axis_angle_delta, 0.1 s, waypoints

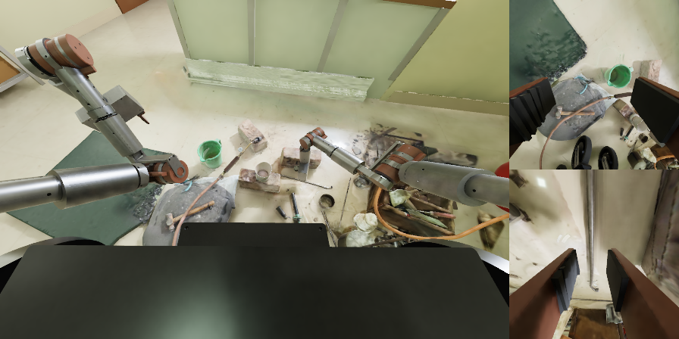R 586 -288 77, -6 -23 -97, 96 -29 1, 27. L 589 442 465, 30 -1 -95, 60 -77 19, 72. Base. Camera 154 -1 930, 48 0 -88, 1 -100 1

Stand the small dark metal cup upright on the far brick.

right position: 0.1 0.1 0.2; rotation: 0.68 0.44 0.58 0.2; gripper: 2.6
left position: 0.0 0.0 0.0; rotation: 0.19 0.94 0.29 0.4
base: 0.0 0.0 0.0
